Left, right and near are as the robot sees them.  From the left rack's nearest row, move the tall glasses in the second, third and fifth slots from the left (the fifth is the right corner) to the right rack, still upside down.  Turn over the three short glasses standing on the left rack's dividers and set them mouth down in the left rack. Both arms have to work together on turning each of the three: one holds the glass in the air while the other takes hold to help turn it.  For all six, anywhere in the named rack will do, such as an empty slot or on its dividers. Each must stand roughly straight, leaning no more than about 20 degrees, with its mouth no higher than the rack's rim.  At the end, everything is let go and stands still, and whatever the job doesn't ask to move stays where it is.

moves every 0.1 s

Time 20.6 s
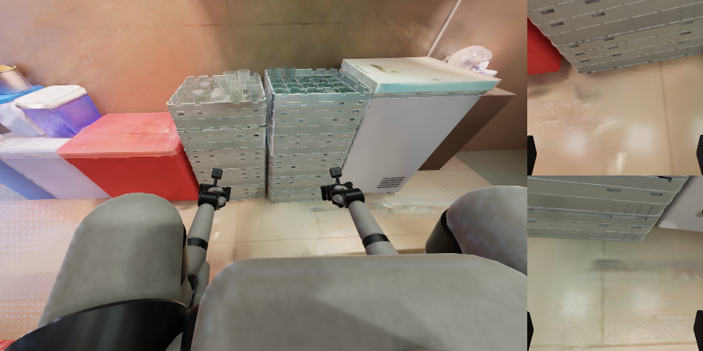C546 R587661382512568572598479503089e577604266 L443660380484566573597523501089e457604264

R499488499500500501500 L501489498500500499500
R498475497500500502500 L500475497500500498500
R498458496500500504500 L501458497500500496500
R500449494500500504500 L498450494500500495500
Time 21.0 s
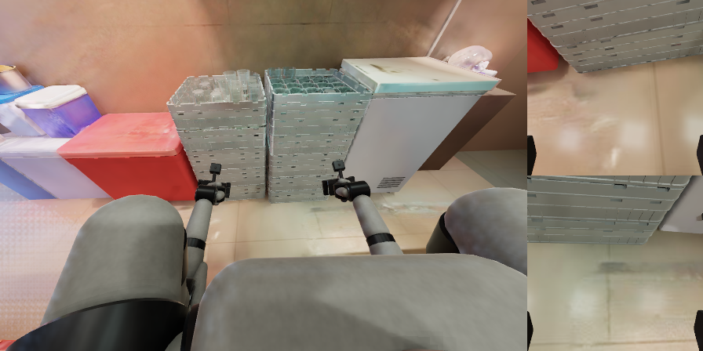C546 R585647381510569572599483503089e578604265 L445649379486568572598518502089e456605262

R498445493500500505500 L499444493500500494500
R496446492499500505500 L501444492499500494500e498499500
R496445493499500505500 L503445493499501494500
R495443495500499506500 L504443494500500494500
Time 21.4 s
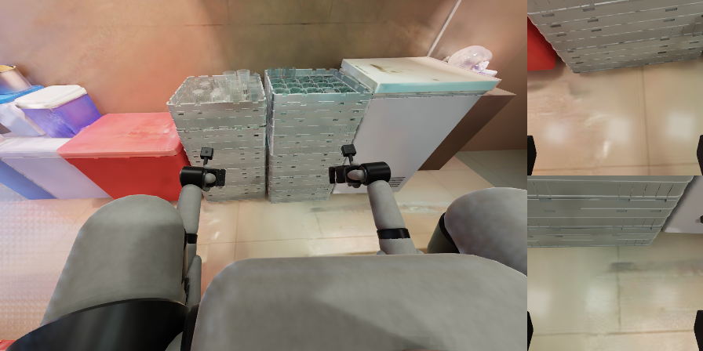C546 R584625377505571570600490502089e580603265 L445627375491571570599511502089e454604263

R496439497501500506500 L505440496501500494500
R494439496501500506500 L506439496501501493500
R493444497501500505500 L505443496501501494500
R495447499501499504500 L504445498502500495500
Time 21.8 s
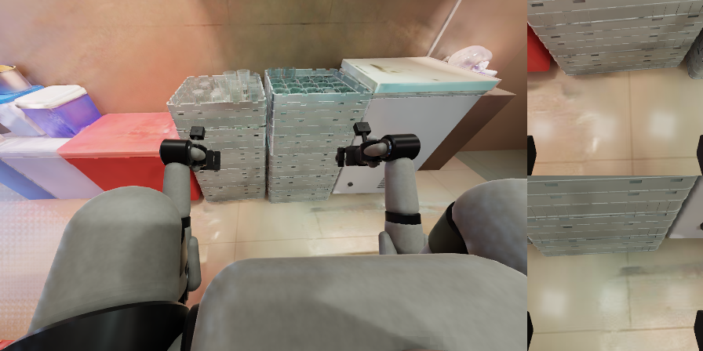C546 R582602375500571571600498502089e580600272 L447605373497571570600502502089e453600270

R496458501501499503500 L504457499501501496500
R504465499 L497464499
R505471499e502469501 L494472498e499471498
R501470499498501500500e498464499 L498471498499499500500e504467496
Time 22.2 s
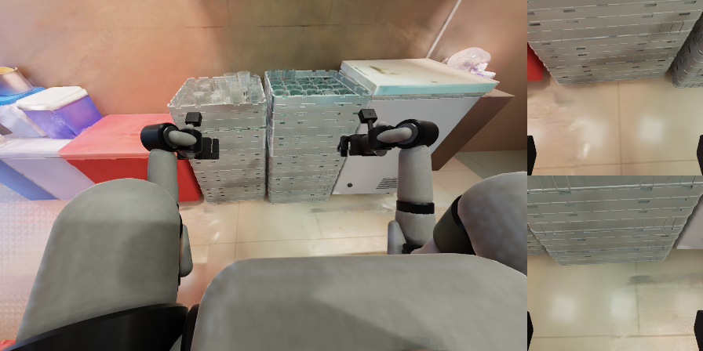C545 R580592374498569572600500503089e582594275 L447593373500570571600500501089e448594273

R501467499e498461499 L498467498e504464496
R502466499e499460499 L498466498e503463497
R501465499e499460499 L499466498e503462497
R501464499e499460500 L498466498e502462497
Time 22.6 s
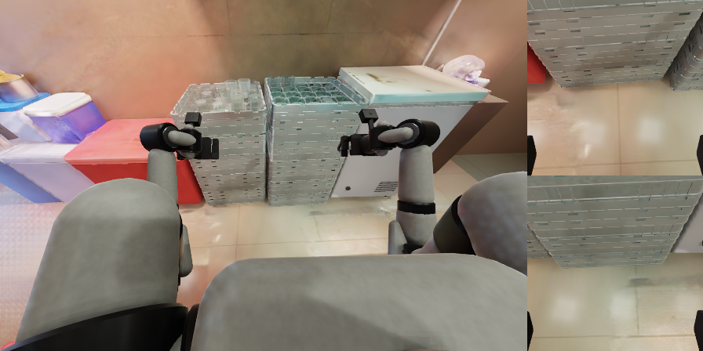C545 R577588377497569572600500504089e580591279 L443590375499570571600500501089e445591276

R501464499497501500500e499460500 L498465498e502461498
R501463500497502500500e499460500 L498465498e501461498
R501463500497502500500e498460500 L498464498e501460499
R501464500499501500500e498460500 L498463498e501460499
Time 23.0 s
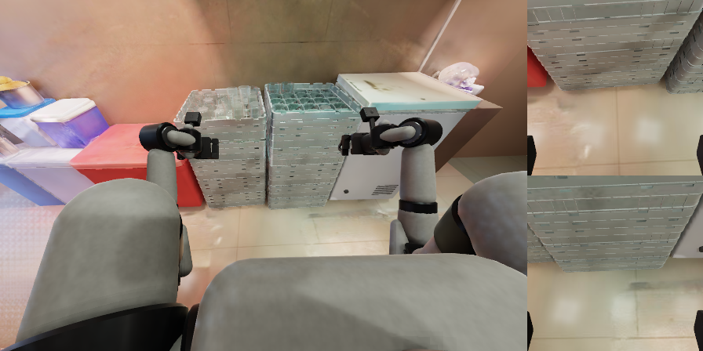C546 R581593375497568573600501503089e584597276 L447595374501570571600499500089e448597275

R500475499496502500500e495463499 L498474498e500463493
R500474499496502500500e495463499 L498474498e503464494
R500470499497502499500e496462499 L497471499e504464495
R500468499497502500500e497461499 L499467499e505464497
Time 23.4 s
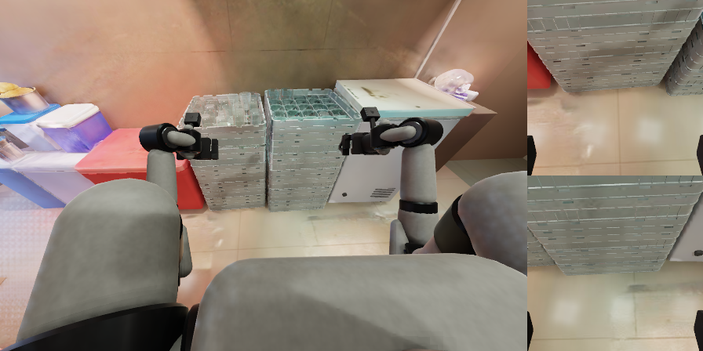C546 R581590374498568573600500503089e582595275 L446594373500570571600500500089e446595274

R499468499497502500500e497461499 L499467499e504463497
R499467499496501500500e498460499 L499466499e504463497
R499466499496501500500e499460500 L499466499e503462498
R500466500498501500500e498460500 L498465499e503462498
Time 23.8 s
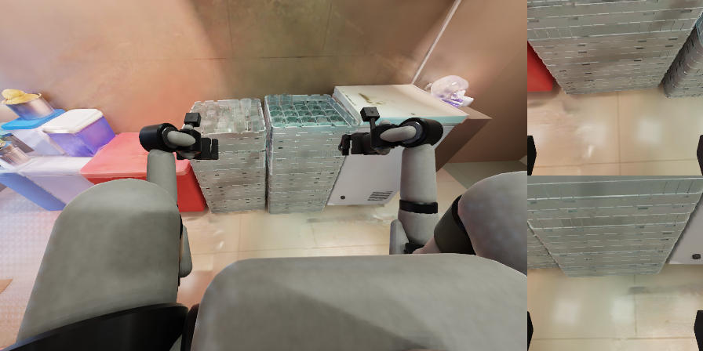C546 R583590374497568573600501504089e585595276 L448594373500570571600500501089e449595274

R500476499496502500500e494463499 L498476499e502465492
R500475499496502500500e495463499 L499476499e504466493
R500470499497502500500e496462499 L498472499e506465494
R499468499497502500500e497461499 L498468499e506465495
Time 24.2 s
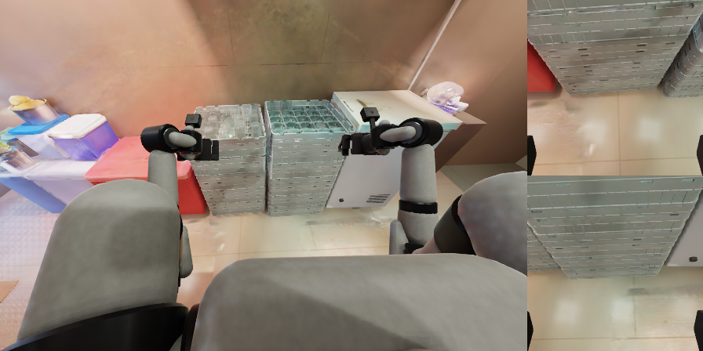C546 R581594378496568573600501504089e584598279 L447599374499571571600500502089e449599275

R500467500497502500500e497461500 L498466500e506465496
R500467499496502500500e498460500 L499466500e505464496
R500466499497501500500e500460499 L499466499e505464496
R500465498497500500500e502459499 L499466499e504464496
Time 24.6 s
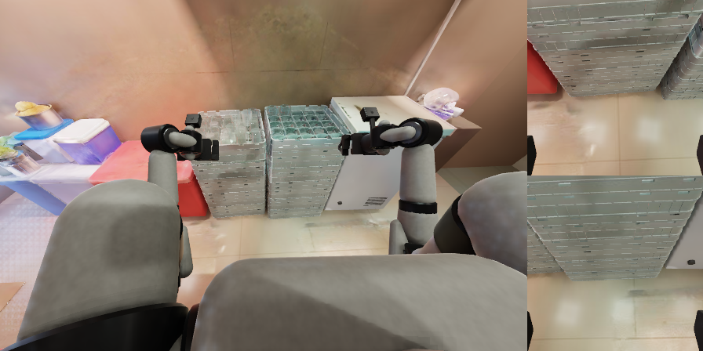C545 R583586379496568573600501505089e587590280 L449591377499571571600500502089e450591277

R498470496498495501500e512464497 L498465498500501499500e496467499
R499474495499491501500e525463488 L498465498500502499500e492468499
R498485493502486501500 L493472494502507500500
R499495491503483502500 L492478490504512499500
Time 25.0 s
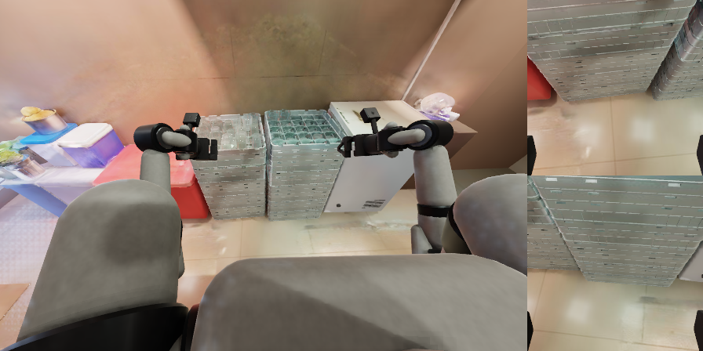C545 R575593374482566573598504520089e591594272 L442596373506569572600497494089e438596272

R499504488502481502500 L489488487505515499500e453480470
R499505489503481502500 L491499485504517498500e451477463
R498504489503481502500 L491502484503518498500
R496505489502481502500 L491501484503518499500
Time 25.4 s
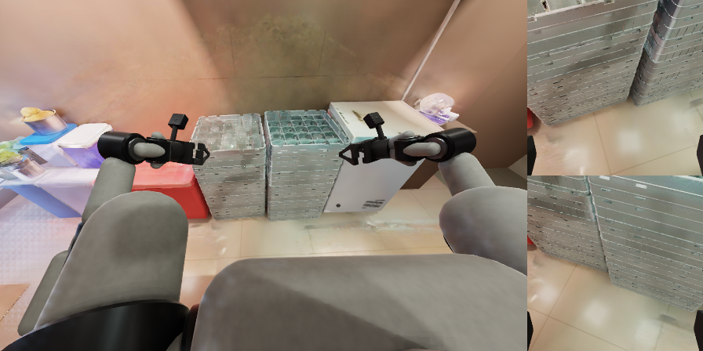C545 R572595370459561568588507547089e606585260 L438594368526563573596494471089e421588258

R498504489503482502500 L494501484504519499500
R499504490503482502500 L495503483503519498500
R500506490503482502500 L494504483503518498500
R498506490503482502500 L490504485503517499500
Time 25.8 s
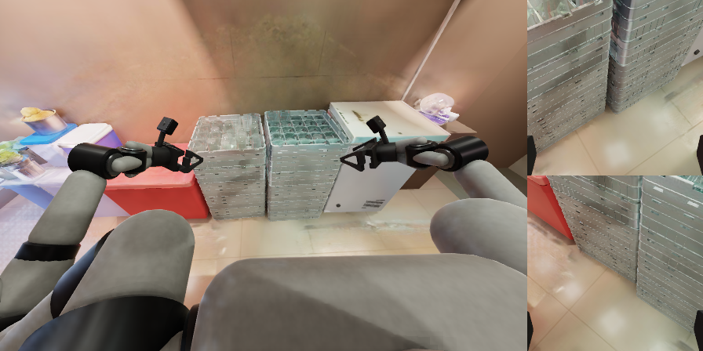C545 R570595367441555559574508567089e612579254 L436593363545556569586493450089e414581247

R499505490503482502500 L492504485503518499500
R499504490503482502500e509486496 L493503484503518498500
R500503491504482502500 L492502484504518498500
R499503490503482502500 L492501485504518498500
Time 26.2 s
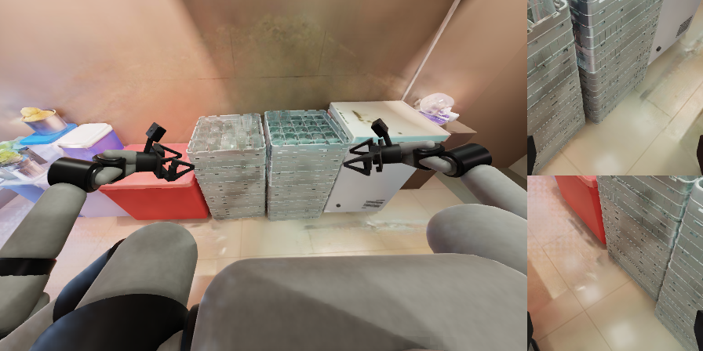C545 R568595362423548543551505586089e615574253 L433594356566549558568494427089e412579241

R497504489503482502500 L492501485504518498500
R498503491503483502500 L493499487504516499500
R500500496502489501500 L495500491502511500500
R501499497502491500500 L498500492501509500500
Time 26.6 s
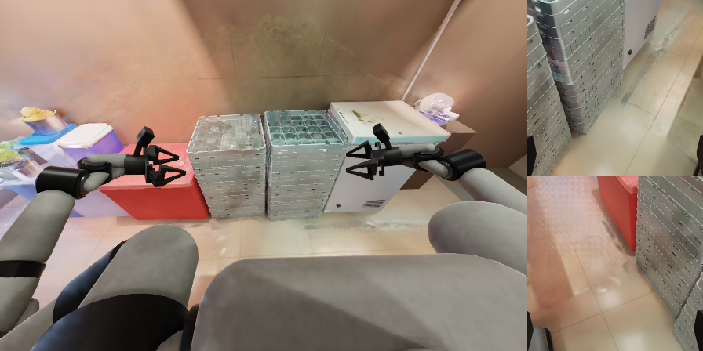C545 R567597359414543528533504594089e615573254 L430594352577544547553497415089e411577240

R499499496503490500500 L497499492502510499500
R500500496502491500500 L496499493502510499500
R500499496502492501500 L497499494502509500500
R500499496502491501500 L497496494502509501500
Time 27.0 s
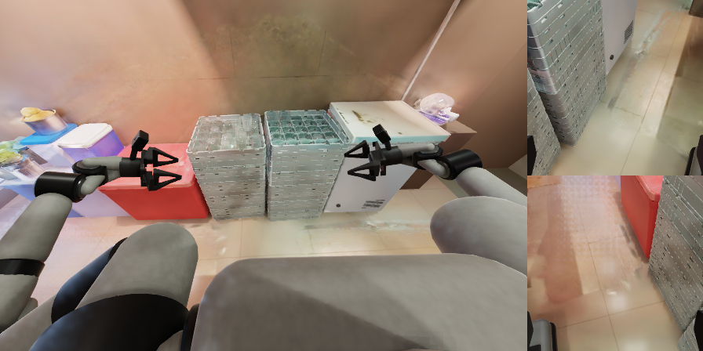C545 R566597357411542519522501598089e615572256 L429595349582541539544498410089e411577241

R500501496502491501500 L497497493502509500500
R500500498501494500500 L498498496501506500500
R501498500 L500498498e495491501
R501498501 L501496499e495491499
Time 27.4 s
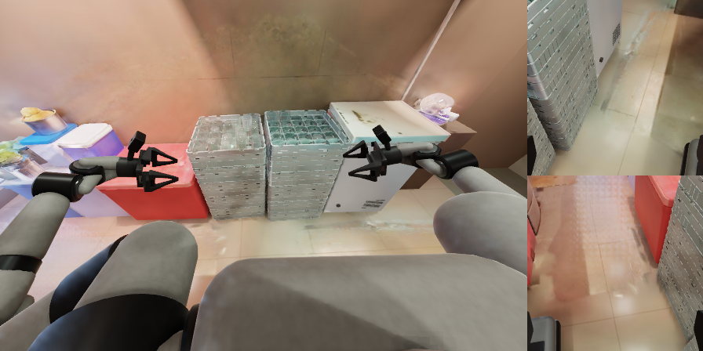C545 R566597356409540512514500599089e615572258 L428594348586540533536499407089e410575243

L501497499
hold
L500497500
L500497501
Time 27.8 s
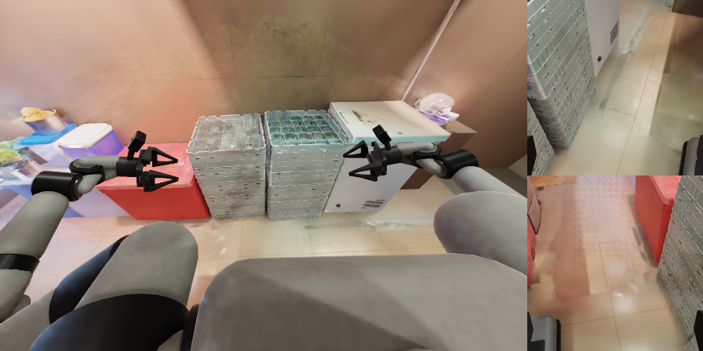C545 R566597356409541512513500599089e615572259 L428594348586540533536499407089e410574243

L500498501
L501498500
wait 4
B504501500
B509503500
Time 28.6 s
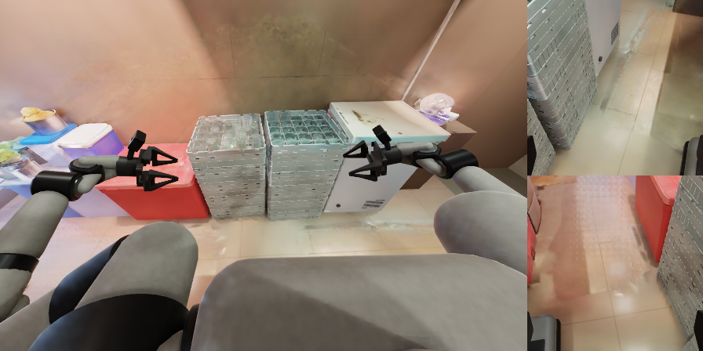C545 R566597356410541512513500599089e615572259 L428594348586540533536499407089e410574243

B514505500
B517506500
B518507500
B518507500
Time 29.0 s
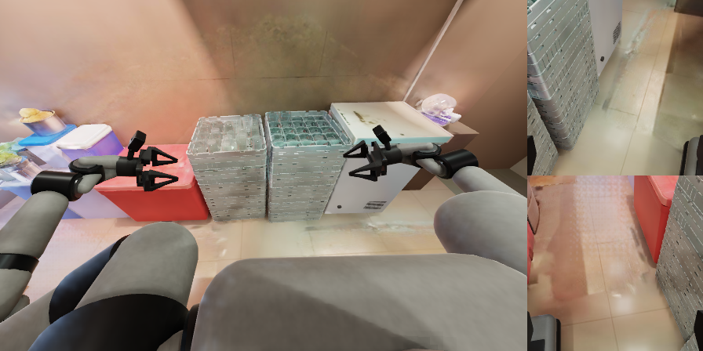C545 R568594357409541512513500599089e616568260 L430591348586540533536499407089e411571243

B518507500
B518507499
B519507499
B519507499
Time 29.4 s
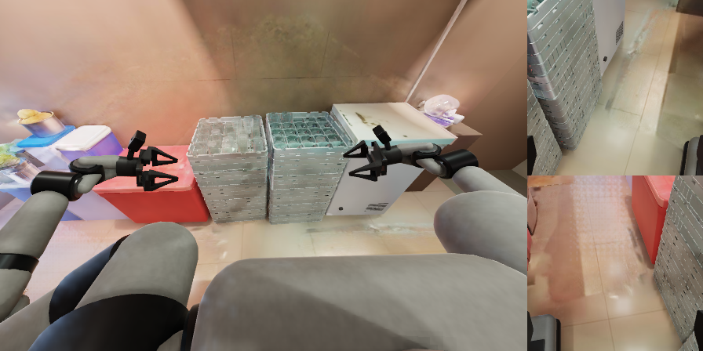C546 R575595354409541512513500599089e623570256 L437592345585540533536499407089e418572240

B519507500
B518507500
B518507500
B518507500
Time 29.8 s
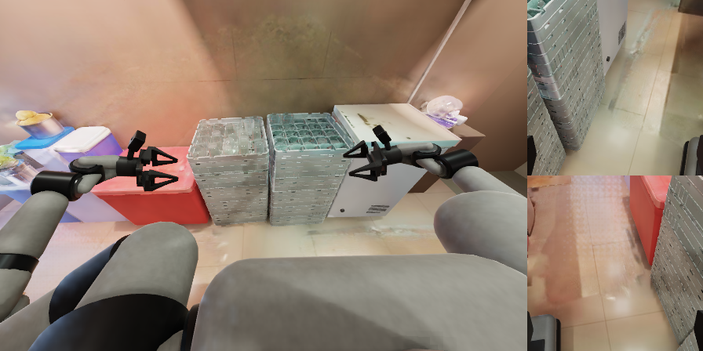C546 R571594358409541511513500599089e619569261 L433591349585540533537499407089e414571244

B518507500
B518507499
B518507499
B518507499
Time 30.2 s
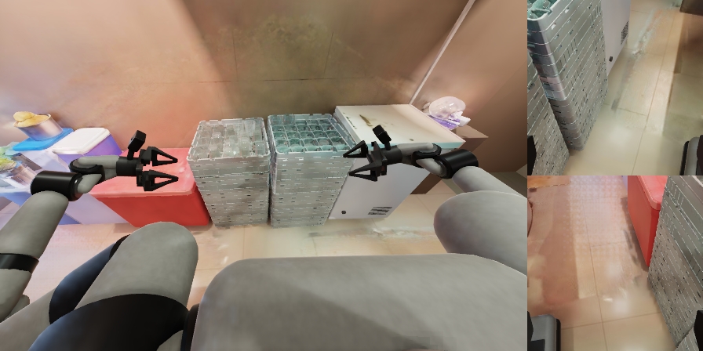C545 R569594359410541512513500599089e617568261 L431591350586540533536499407089e412571245

B519507500
B519507500
B519507500
B518507500
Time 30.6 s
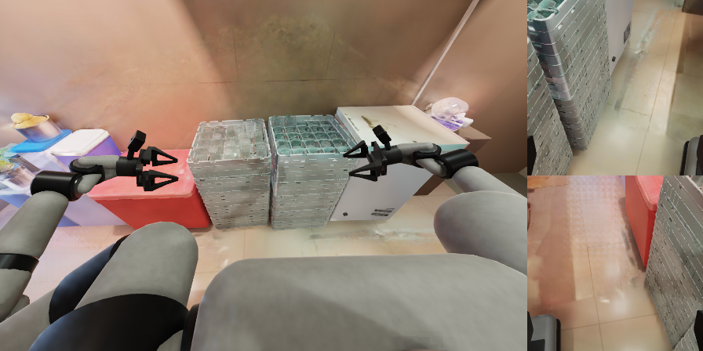C545 R571596357410541512514500599089e619570259 L433593349586540532536499407089e414573244

B518507499
B518506499
B518506500
B518507500
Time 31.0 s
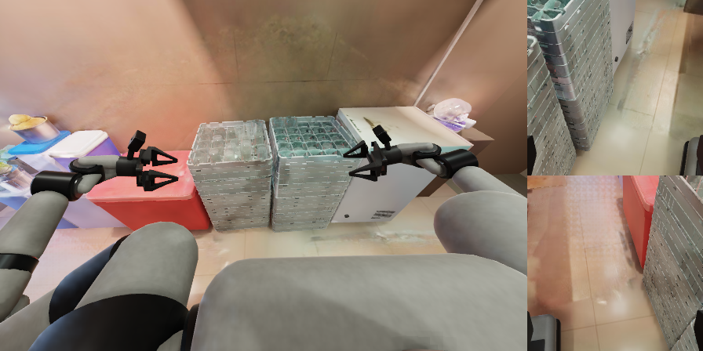C546 R567597357410541513514500599089e614571259 L429594350586540532535499406089e409574245

B518507499
B519507499
B519507500
B519507500
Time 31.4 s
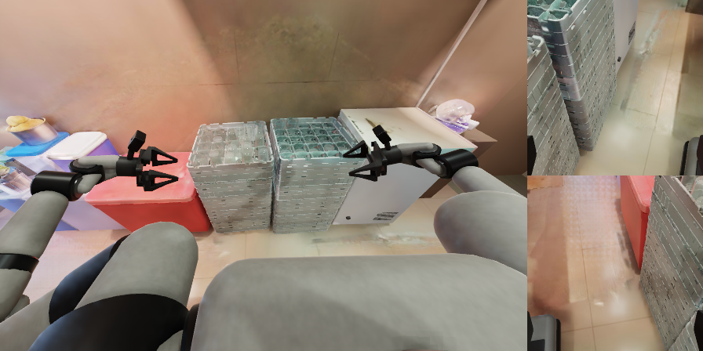C546 R571595356409541512513500599089e620569258 L433592346585540533536499407089e415572241

B518507499
B518507499
B518507500
B518507500
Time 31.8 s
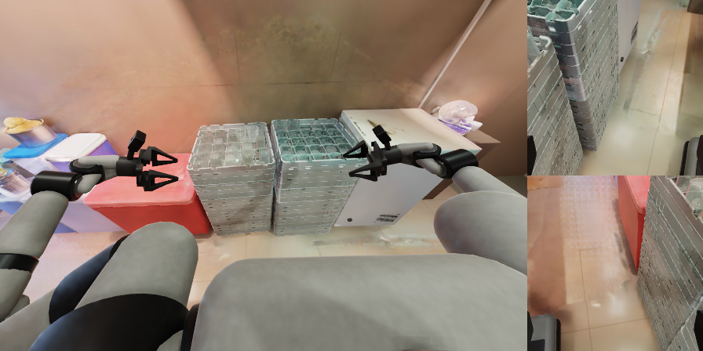C545 R570595356410541512513500599089e619569259 L432591348586540533536499407089e414571243

B519507500
B518507499
B518507499
B518507500
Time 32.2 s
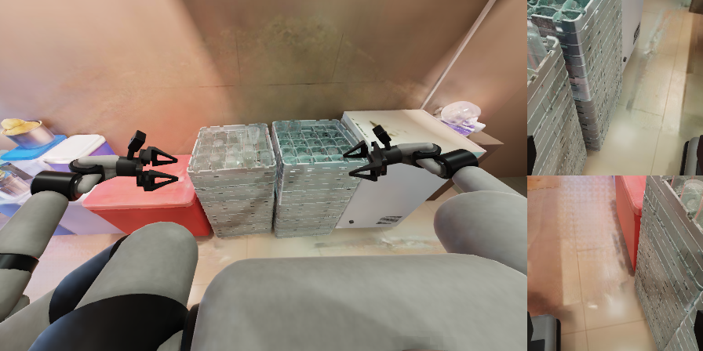C546 R569596356410541513514500599089e617571258 L431593348586540532535499407089e412573244

B518507500
B519507499
B519507500
B519507500
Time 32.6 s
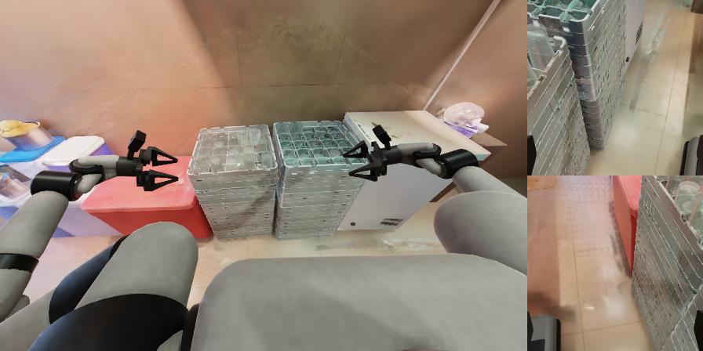C545 R569595356410541513514500599089e616570258 L431592348586540532535499407089e411572244

B518507499
B518507499
B518506500
B518506500
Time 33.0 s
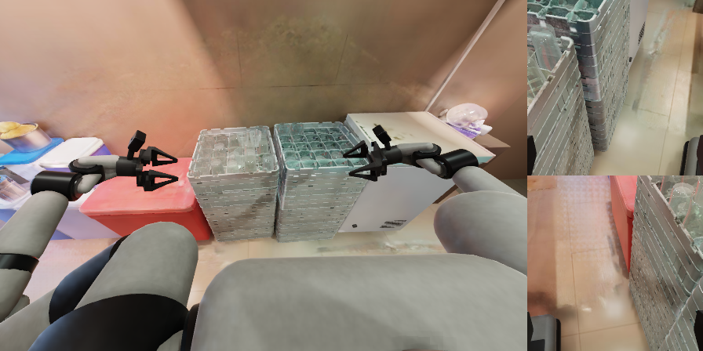C545 R573593359409541512513500599089e622568262 L435590350585540533536499407089e417570245

B519507499
B519507499
B519507500
B518507500
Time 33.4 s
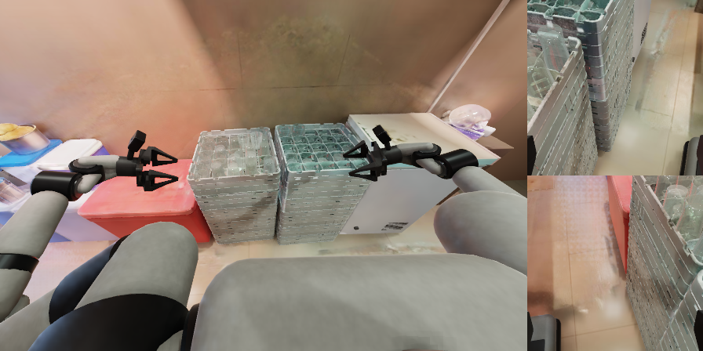C545 R570595357409541512513500599089e618569260 L432592348585540533536499407089e413572243

B518507500
B518507499
B518507499
B518507500
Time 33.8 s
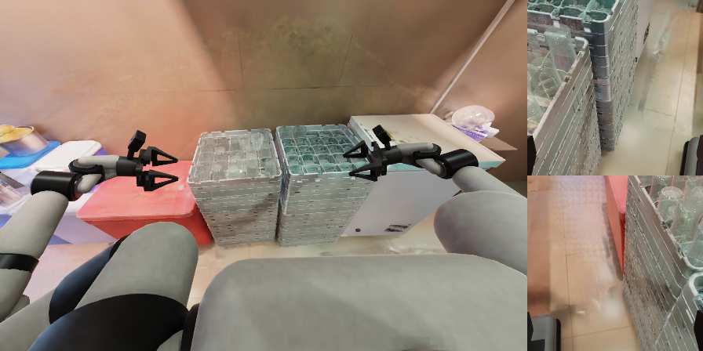C545 R570594358409541512513500599089e619569260 L432591349585540533536499407089e414571244

B518507500
B518507499
B518507499
B519507500
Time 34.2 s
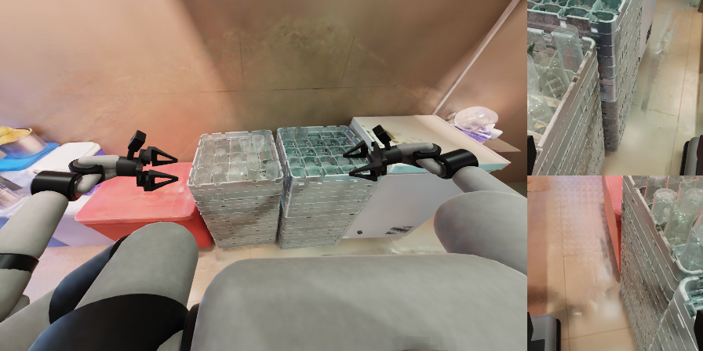C546 R570593355409541509510500599089e621568259 L432590342584540535539499408089e416570237

B519507500
B519507500
B518507499
B518507499
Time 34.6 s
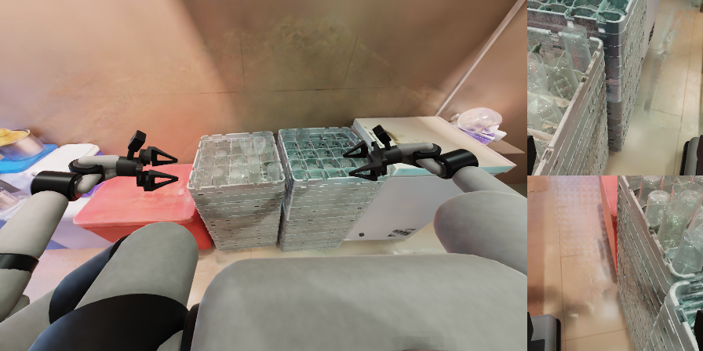C546 R568595357410541512513500599089e616569259 L430592348586540533536499407089e411572244

B518507500
B518507500
B518507499
B518506499
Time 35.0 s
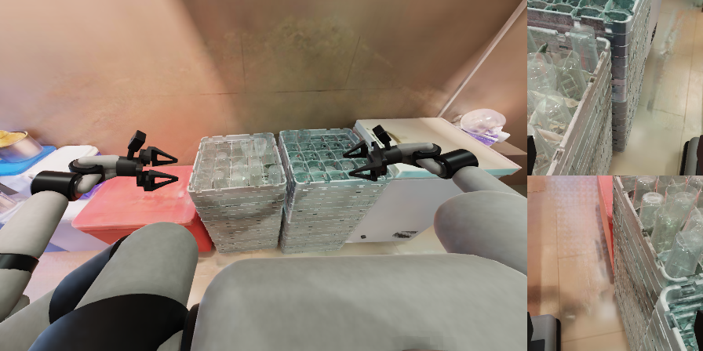C545 R570593357410541512513500599089e619568259 L432590348586540533536499407089e414570243

B518506500
B519507500
B519507500
B519507499
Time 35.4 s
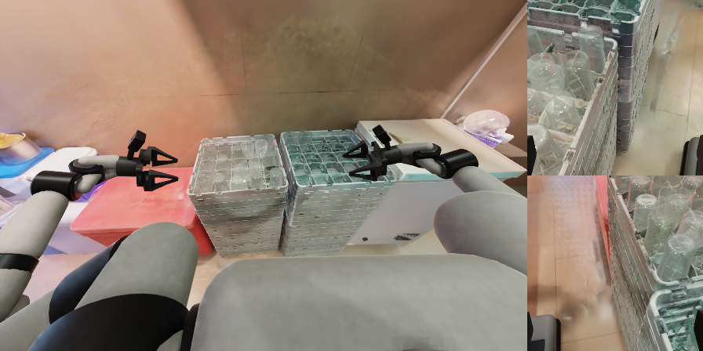C546 R570594357410541512513500599089e618568260 L432591349586540533536499407089e413571244

B519507499
B518507500
B518507500
B518507499
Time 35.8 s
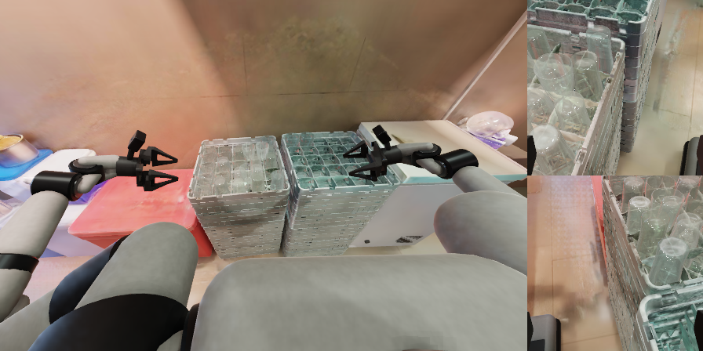C545 R569594356410541512513500599089e617568258 L431591347586540533536499407089e412571242

B518507499
B518507500
B518507500
B518507499
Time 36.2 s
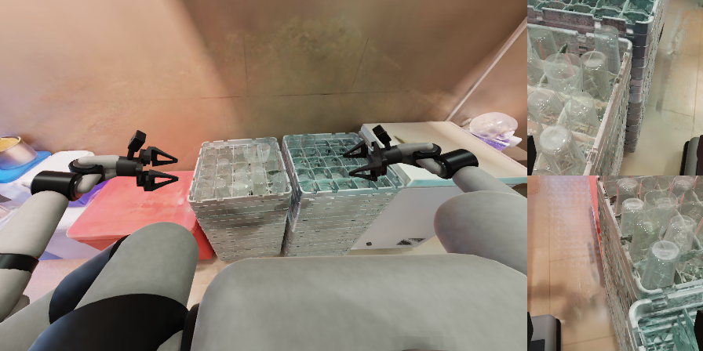C545 R571595355409541511512500599089e620570258 L433592344585540534538499407089e416572239

B518507499
B519507500
B519507500
B519507499
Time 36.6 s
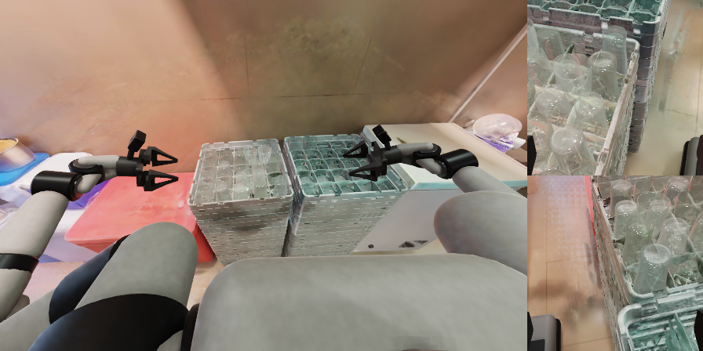C545 R567594356409541512513500599089e616568258 L430591347585540533536499407089e411571242

B518507499
B518507500
B518507500
B518507500
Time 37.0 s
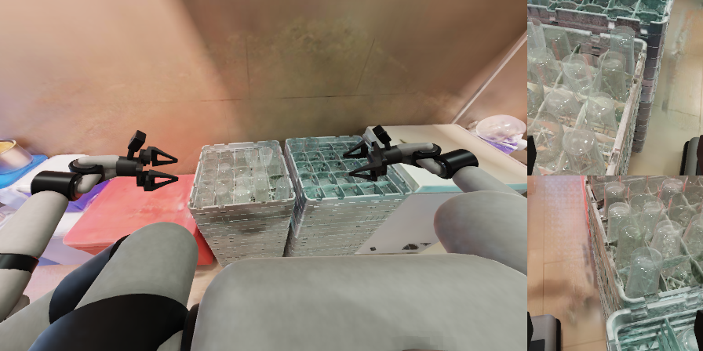C546 R569595355409541512513500599089e618570257 L431592346585540533536499407089e413572241

B518507499
B518507499
B518506500
B519506500
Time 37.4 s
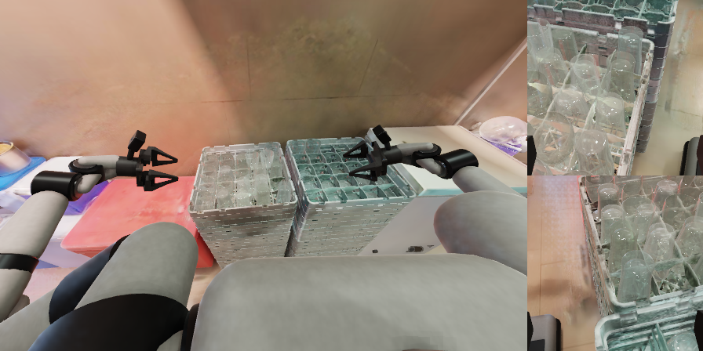C545 R570592357409541511512500599089e620566260 L433588347585540534537499407089e415568242

B519507499
B519507499
B518507500
B518507500
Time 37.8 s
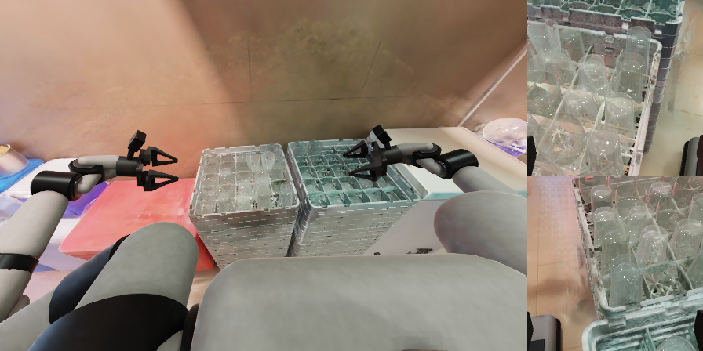C546 R568593355409541511512500599089e617568258 L430590345585540534537499407089e412570240

B518507499
B518507499
B518507500
B518507500
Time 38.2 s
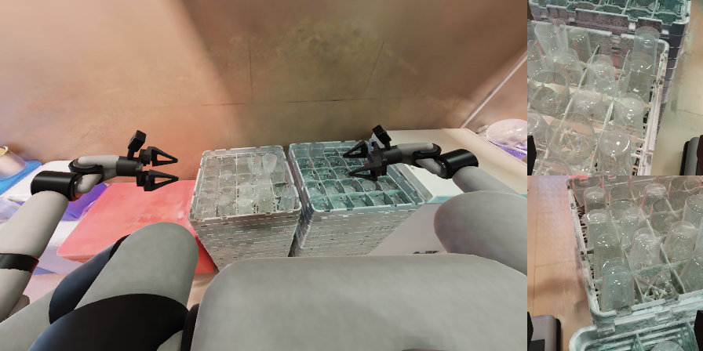C545 R569592356409541512513500599089e618567259 L431589347585540533536499407089e413569242

B518507500
B519507499
B519507499
B519507499
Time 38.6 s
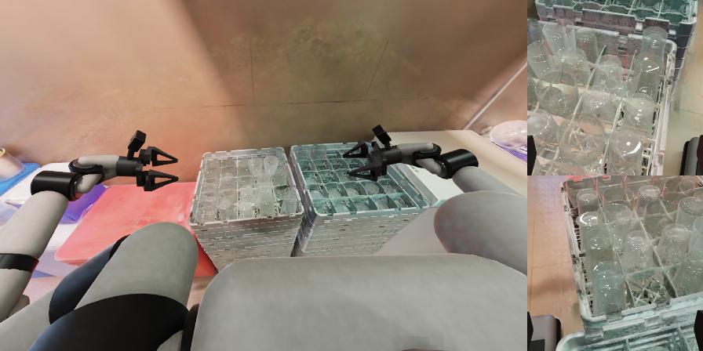C545 R570593358410541512514500599089e618568260 L432590350586540532536499407089e413570245

B518507500
B518507500
B518507500
B518507500
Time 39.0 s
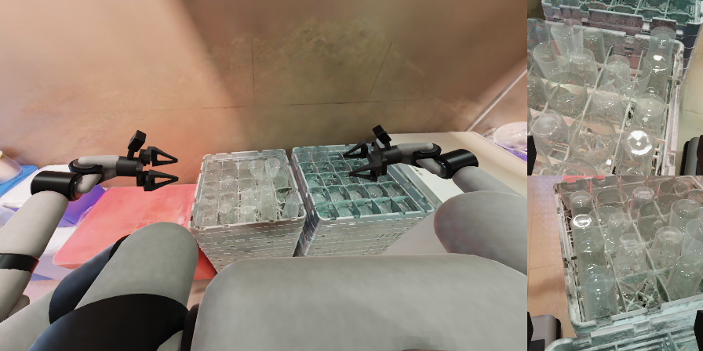C545 R570593357409541511512500599089e619568260 L432590347585540534537499407089e414570242

B518507499
B518507499
B518507499
B519507500
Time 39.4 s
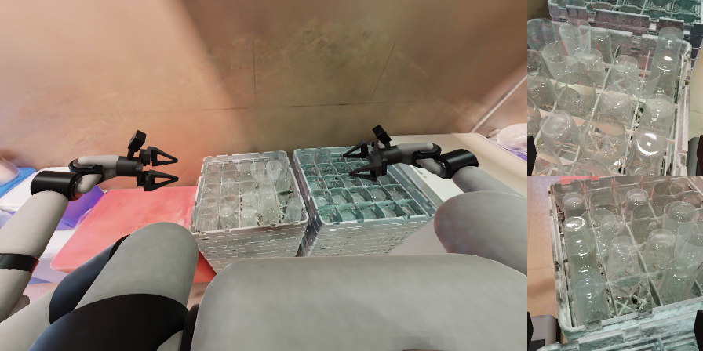C545 R568598353410541514515500599089e615573254 L430595346586540531534499406089e409575242

B519507500
B519507500
B518507499
B518507499
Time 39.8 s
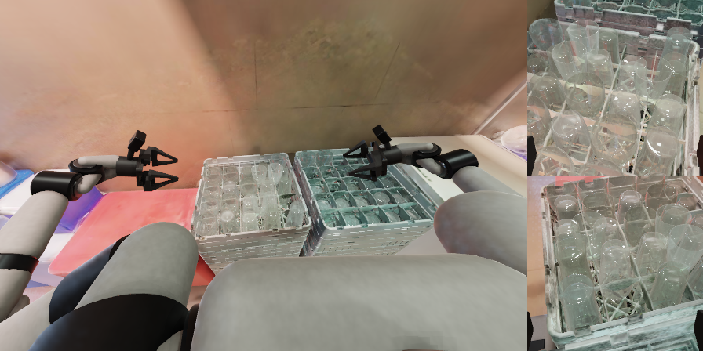C546 R569596356409541511512500599089e619571259 L432593346585540534537499407089e414573241

B518506500
B518506500
B518507500
B518507499
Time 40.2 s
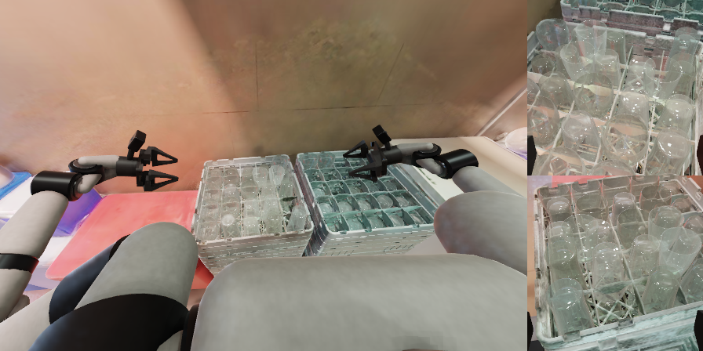C545 R570594356410541512513500599089e618568258 L432590348586540533536499407089e413570243

B518507499
B514505500
B509503500
B505502500
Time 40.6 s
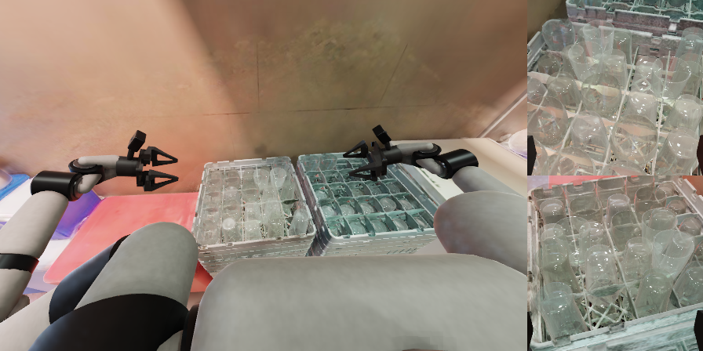C545 R567595356410541512514500599089e615570258 L429592348586540532536499407089e410572243

hold
hold
hold
R495507495500500497492
R489515490500500494492
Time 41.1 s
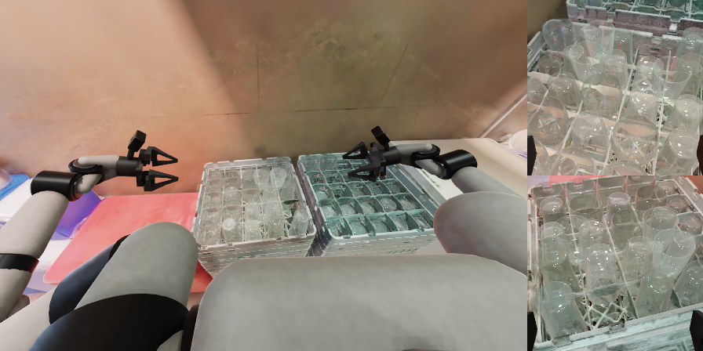C545 R567596355410542512513500599085e615570257 L429592348586540532536499407089e410572243

R484524486499500491500
R485528485498500489500
R487524487498500490500
R486524486498500490500
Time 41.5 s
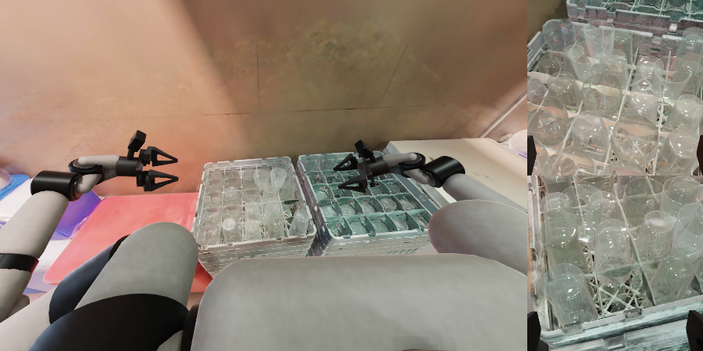C545 R559606349417554511512499599081e616569254 L429592348586540532536499407089e410572243

R485527485498500489500
R483528483498499489500
R484528485498500489500
R484527485499500489500
